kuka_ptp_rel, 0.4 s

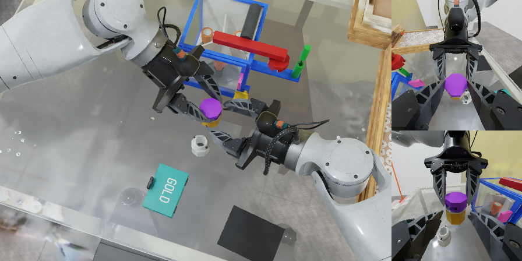R joints 113 39 -136 -101 40 5 37, 399 -6 136, 23 92 -32, 97 -25 0, 56. L joints 24 -46 -14 -85 -36 11 -67, 404 17 161, -19 -74 -64, -97 25 0, 40. Camera 123 -42 834, 32 10 -94, 30 -95 0

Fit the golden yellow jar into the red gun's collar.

R: PTP_REL {A1 0.68, A2 2.01, A3 -0.84, A4 0.88, A5 -1.00, A6 0.61, A7 -0.70}
R: GRIP(55.6)
L: GRIP(0.0)
